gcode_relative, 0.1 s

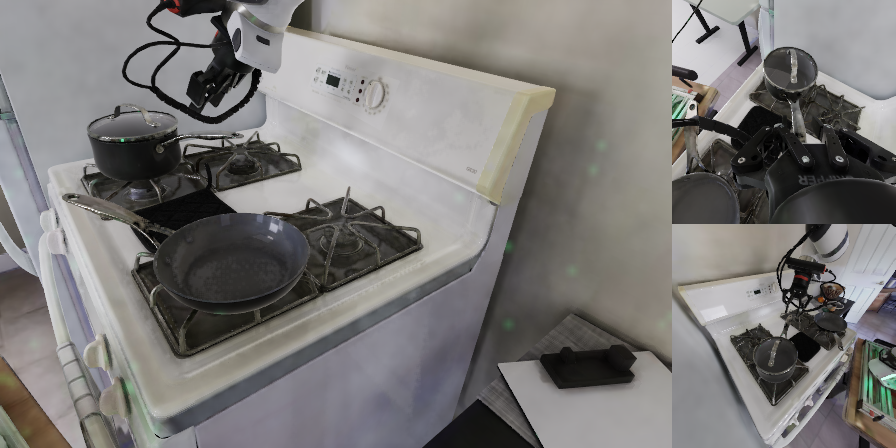R 519 177 203, -11 63 -77, 96 26 7, 48. Camera 76 -465 423, 68 52 -52, 63 -78 4

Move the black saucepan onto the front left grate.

G91 G1 X0.0 Y0.0 Z0.0 A0.0 B0.0 C0.0 S48.4
